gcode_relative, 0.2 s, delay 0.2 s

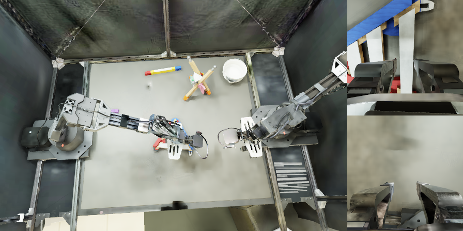R -94 -275 126, -2 17 -99, 100 9 0, 33. L -64 -1 27, 0 1 -100, -99 12 0, 24. Camera -283 1 1022, 34 -1 -94, -5 -100 -1

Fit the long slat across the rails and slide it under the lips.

T1 G91 G1 X0.0 Y0.0 Z0.0 A0.0 B0.0 C0.0 S34.1
T2 G91 G1 X2.2 Y-0.6 Z0.6 A0.0 B0.0 C0.0 S22.9
